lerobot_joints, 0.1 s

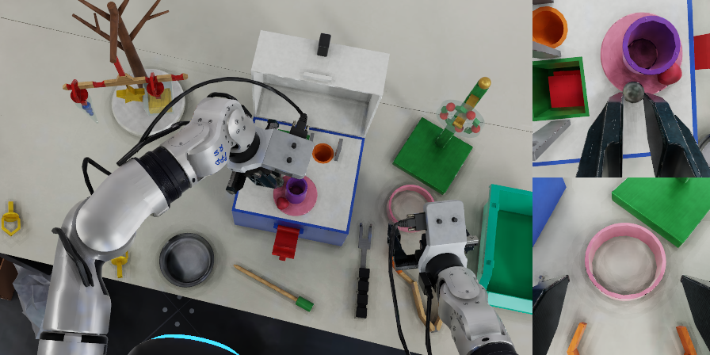R joints -44 -85 61 -3 86 9 -3, 331 -238 50, 72 22 -66, 29 -96 -1, 79. L joints -105 27 -89 44 -42 25 -66, 342 -14 109, -6 -42 -91, -99 13 1, 14. Camera 74 -52 946, 30 6 -95, 18 -98 0
{"right_j1.pos": -44.4, "right_j2.pos": -84.8, "right_j3.pos": 60.7, "right_j4.pos": -3.1, "right_j5.pos": 86.4, "right_j6.pos": 9.3, "right_j7.pos": -2.6, "right_grip.pos": 97, "left_j1.pos": -104.7, "left_j2.pos": 26.7, "left_j3.pos": -89.3, "left_j4.pos": 43.6, "left_j5.pos": -42.1, "left_j6.pos": 24.7, "left_j7.pos": -65.8, "left_grip.pos": 17}

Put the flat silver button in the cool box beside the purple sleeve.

{"right_j1.pos": -44.4, "right_j2.pos": -84.8, "right_j3.pos": 60.7, "right_j4.pos": -3.1, "right_j5.pos": 86.4, "right_j6.pos": 9.3, "right_j7.pos": -2.6, "right_grip.pos": 98, "left_j1.pos": -103.5, "left_j2.pos": 26.2, "left_j3.pos": -89.4, "left_j4.pos": 43.1, "left_j5.pos": -42.2, "left_j6.pos": 24.7, "left_j7.pos": -64.1, "left_grip.pos": 0}
